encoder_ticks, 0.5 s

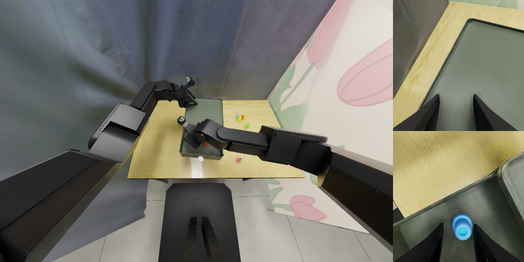R joints -39 19 81 -102 -42 -24 64, 449 51 184, 24 37 -90, 83 -56 -1, 35. L joints 43 -12 -27 52 23 -61 -35, 660 35 226, 23 -75 -62, -96 -28 -1, 40. Torso joints 0. Base. Camera 216 26 672, 49 -1 -87, 0 -100 0
1600,2259,2974,885,1568,1778,2778,35,2532,1911,1744,2644,2309,1357,1647,40,0,0,0,2048

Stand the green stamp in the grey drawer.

1567,2310,2939,753,1571,1693,2870,36,2528,1914,1740,2639,2313,1356,1635,40,0,0,0,2048
